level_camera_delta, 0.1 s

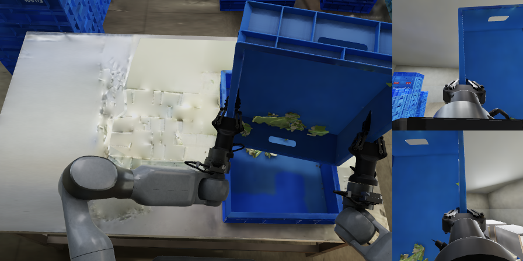R 480 807 442, 20 -32 92, 98 -1 -21, 14. L 112 812 523, 21 -44 87, 97 1 -23, 16. Camera 1243, 0 90 44, 100 0 0

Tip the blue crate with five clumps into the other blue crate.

R505502502517501497486 L504500503515500495484
